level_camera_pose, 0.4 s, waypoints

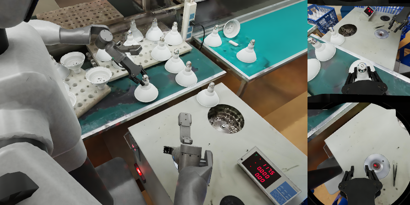R 75 721 360, -8 84 54, 99 13 -5, 37. L -45 648 676, 69 62 -37, -47 1 -88, 33. Camera 811, 0 77 64, 100 0 0
R519680340492584554599513495037 L489662419569562463453501412033

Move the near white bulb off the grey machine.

R542687330505586551599503484038 L488667420570562463453501412000
